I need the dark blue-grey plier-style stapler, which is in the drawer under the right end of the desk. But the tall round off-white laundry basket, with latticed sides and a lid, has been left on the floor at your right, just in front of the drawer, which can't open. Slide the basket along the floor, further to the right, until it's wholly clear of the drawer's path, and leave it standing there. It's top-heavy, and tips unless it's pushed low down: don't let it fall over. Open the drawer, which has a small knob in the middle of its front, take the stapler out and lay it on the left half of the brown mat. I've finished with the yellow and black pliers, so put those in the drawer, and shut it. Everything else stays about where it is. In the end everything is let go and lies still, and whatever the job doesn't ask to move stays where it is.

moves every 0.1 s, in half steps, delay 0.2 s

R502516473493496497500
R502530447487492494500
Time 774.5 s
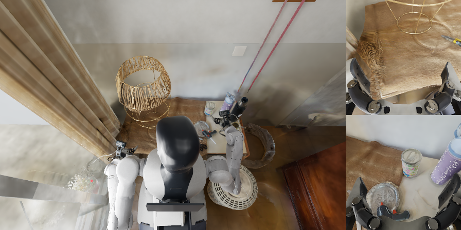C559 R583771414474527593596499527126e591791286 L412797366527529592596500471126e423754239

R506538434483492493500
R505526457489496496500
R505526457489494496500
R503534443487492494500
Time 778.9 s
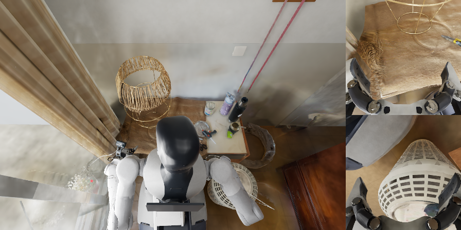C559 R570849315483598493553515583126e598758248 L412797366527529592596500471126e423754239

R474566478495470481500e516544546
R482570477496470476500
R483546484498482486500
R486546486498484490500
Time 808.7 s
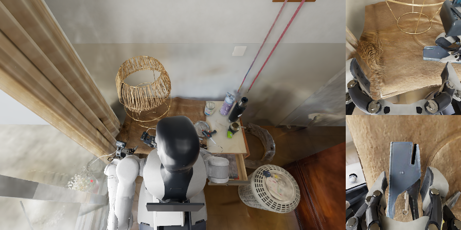C559 R445823376446582518533501594060e549792334 L412797366527529592596500471126e423754239

R488516502502498500490
R488516500
R490514500
R492510499
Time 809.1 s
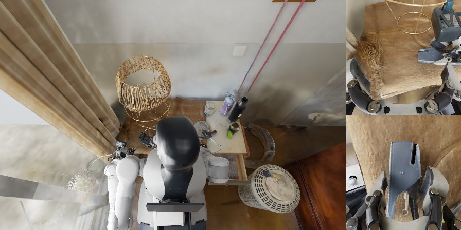C559 R442826376446582518532500595060e547790336 L412797366527529592596500471126e423754239

R493512497
R493512497e503496508
R495514497e504496510
R500508502502498500519
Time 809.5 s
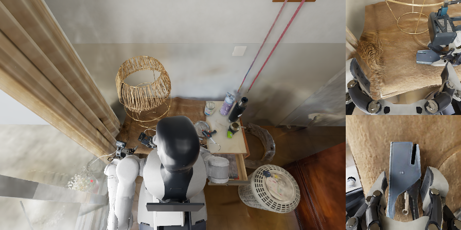C559 R440828376446582518532500595060e546790336 L412797366527529592596500471126e423754239

R502506502500500500519
R502506500500500498517
R502504500
hold
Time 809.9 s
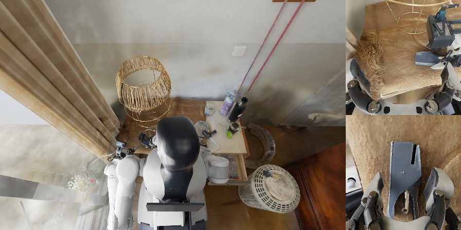C559 R439829376446582518531500595076e546789337 L412797366527529592596500471126e423754239

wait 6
R502470500
R504438499
R527438504503510506500
R556462505503520506500
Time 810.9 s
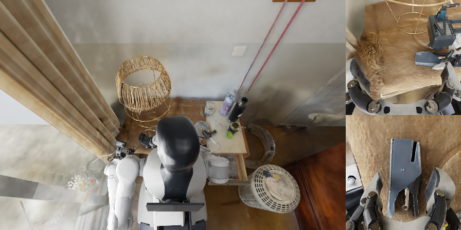C559 R440827376447583517531500595078e547789337 L412797366527529592596500471126e423754239

R561490500500518502500
R557494499501518504500e558508493
R567500499503522504500e567506489
R577504500503522504500
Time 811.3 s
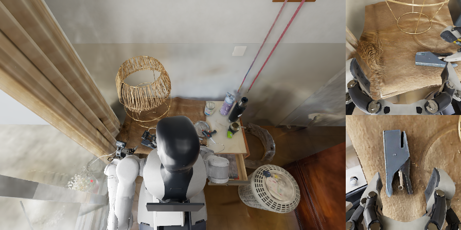C559 R450820377447581525542500591078e554791336 L412797366527529592596500471126e423754239

R550502496501514504500
R550502498501516504500
R563502502503522504500
R573506500502524502500
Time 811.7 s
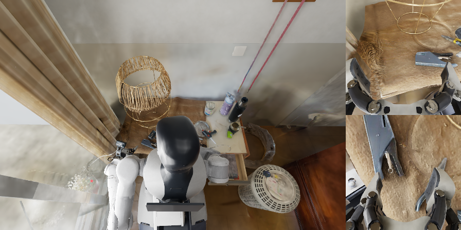C559 R462820377450580533554499584078e566792333 L412797366527529592596500471126e423754239

R552502498500516502500e548494486
R542502497501512504500e543492491
R541500502502512502500
R538502498500512502500
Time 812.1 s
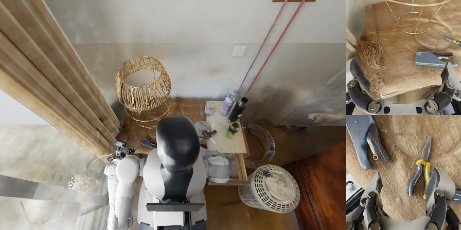C559 R474821377453578541566500575078e575792328 L412797366527529592596500471126e423754239

R530502497500510502500
R526502500500508500500
R520502499500506500500
R518500499
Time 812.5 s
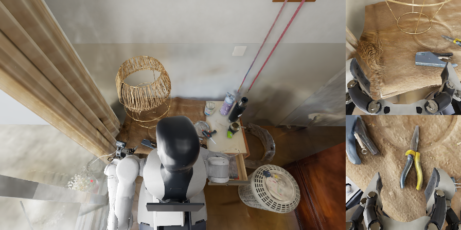C559 R481821377456578545571500570078e580792326 L412797366527529592596500471126e423754239

R516502499500504502500e520492501
R516500499500506502500e519490503
R516500501
R510500500502502500500
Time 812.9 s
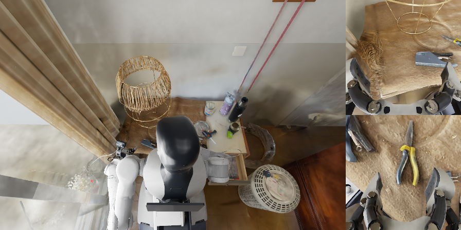C559 R484821377457577547574500567078e583791325 L412797366527529592596500471126e423754239

R506500501
hold
hold
hold
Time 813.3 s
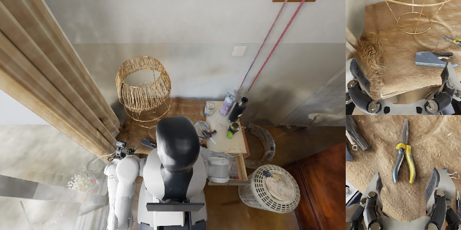C559 R486821378458577548575500566078e585790325 L412797366527529592596500471126e423754239

R496522503
R491540509
R491548508498500500494
R491540506498500500494
R492530503498500498494
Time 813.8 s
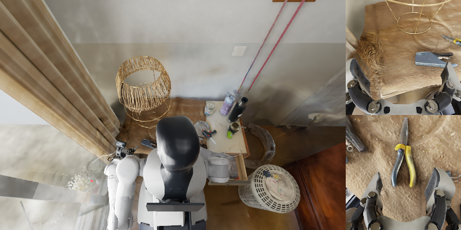C559 R485826379458577549575500566077e584791324 L412797366527529592596500471126e423754239

R494522503
R496510503500498500460
R498504500500498500460
R501506496498500500460
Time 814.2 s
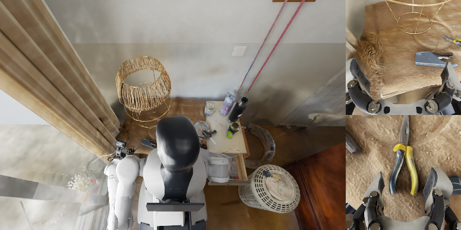C559 R484830380458577548575500566066e583792323 L412797366527529592596500471126e423754239

R501508496498500500460
R501508496498500498460
R503508495498500498460
R505486495
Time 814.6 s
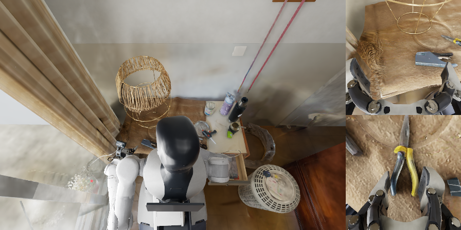C559 R484830381457576549575500566049e583792323 L412797366527529592596500471126e423754239

R505464493
R525428494
R543398493
R531428501
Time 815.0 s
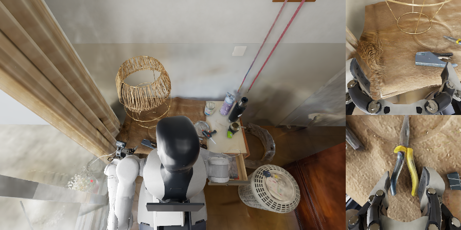C559 R485827378459578546575500566049e584791324 L412797366527529592596500471126e423754239

R505464505
R499490504
R499490504
R499492506
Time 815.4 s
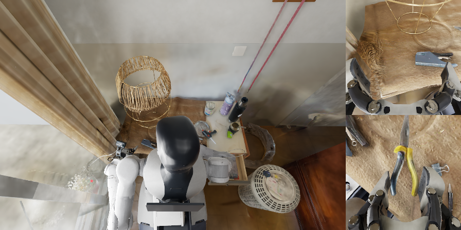C559 R490817377458578547575500566049e588788325 L412797366527529592596500471126e423754239

R497492507
R499492506
R498494502
hold
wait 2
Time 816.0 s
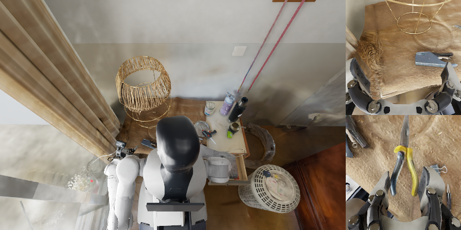C559 R490816378458577548575500566049e589788325 L412797366527529592596500471126e423754239

hold
R519500493500498502490
R539500488501498506490
R562502480500496510490
R569502475498492512490
R575502476498492512490
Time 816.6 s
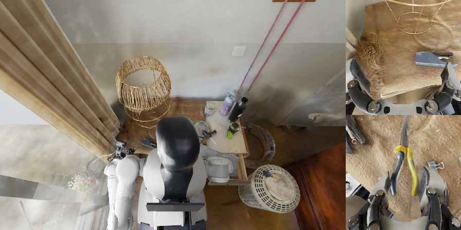C559 R493816377455576548574501567049e593787322 L412797366527529592596500471126e423754239

R575502478500494512490
R577502475500494510490
R577504473500494510490
R552504484501496506490
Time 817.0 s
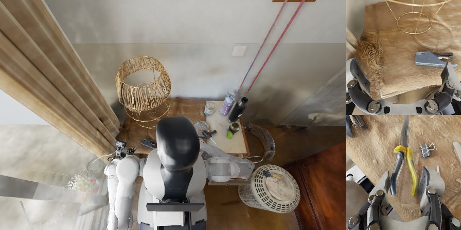C559 R508815372444570544569510572049e613772309 L412797366527529592596500471126e423754239

R554506481498498502490
R559502476499496506490
R577506473499496504490
R554508481
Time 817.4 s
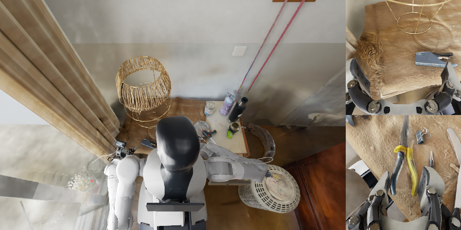C559 R517815368438566543566514574049e623757303 L412797366527529592596500471126e423754239

R554508481
R559502478
R576506471497502496490
R553508479
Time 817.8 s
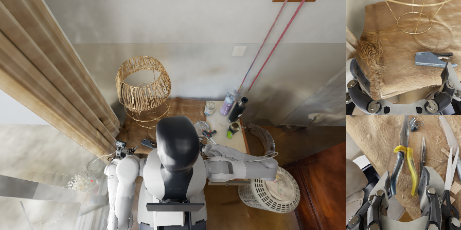C559 R530814364436564542564516575049e628735301 L412797366527529592596500471126e423754239

R551508480497504494490
R561504476499504494490
R574506470497504492490e480410515
R551506480497504494490e484440515
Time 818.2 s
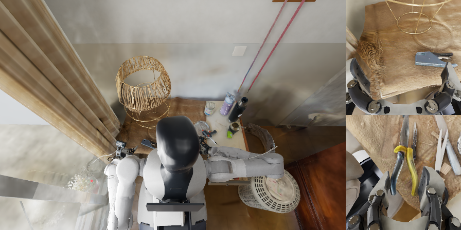C559 R542815361438565543566514574049e627718302 L412797366527529592596500471126e423754239

R551508476496506490490
R560506472498508490490
R574508466496508488490
R551508478497506492490
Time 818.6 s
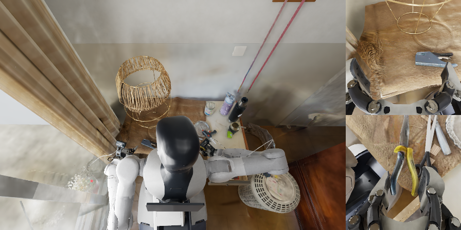C559 R553815356442568545569512571049e624706304 L412797366527529592596500471126e423754239

R551508476499508492490
R558508470500510490490
R573512462498512486490
R548508474496508490490
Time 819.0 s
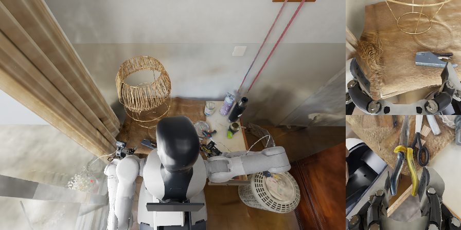C559 R564816352449571548574508567049e621698304 L412797366527529592596500471126e423754239

R548510472496510490490
R557512466498512490490
R568516457498512488490
R548512468497508492490
